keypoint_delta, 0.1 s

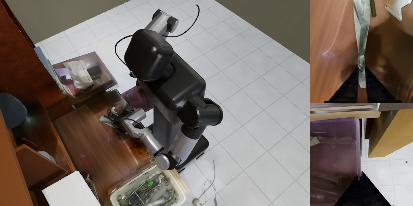R -133 1263 880, -50 80 -32, -54 -1 84, 2. L -207 1219 513, -38 91 19, 53 4 84, 16. Camera 1239, 0 86 50, 100 0 0

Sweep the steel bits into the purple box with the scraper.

R498500499495498501500498494 L504499514498501492512502520
